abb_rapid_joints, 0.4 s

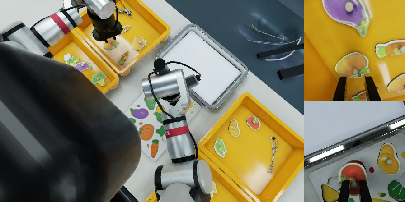R joints -62 -12 43 -75 -18 85 -11, 390 -6 56, 25 -3 -97, -40 -91 -7, 10. L joints -43 39 -1 -71 36 90 19, 379 361 45, -1 0 -100, 93 -37 0, 25. Camera 175 -91 855, 16 15 -98, 69 -72 0
T_ROB_R: MoveAbsJ [-62.3,-11.8,42.5,-74.6,-17.8,85.4,-10.6], vmax, fine, tool0;
T_ROB_R: g_MoveTo 9.7;
T_ROB_L: MoveAbsJ [-42.8,38.9,-0.8,-71.4,35.5,90.1,18.7], vmax, fine, tool0;
T_ROB_L: g_MoveTo 24.7;

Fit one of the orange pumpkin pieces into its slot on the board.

T_ROB_R: MoveAbsJ [-62.2,-11.6,42.8,-73.7,-17.7,84.5,-10.5], vmax, fine, tool0;
T_ROB_R: g_MoveTo 0.0;
T_ROB_L: MoveAbsJ [-42.8,38.7,-0.9,-70.7,35.3,89.3,19.0], vmax, fine, tool0;
T_ROB_L: g_MoveTo 23.2;
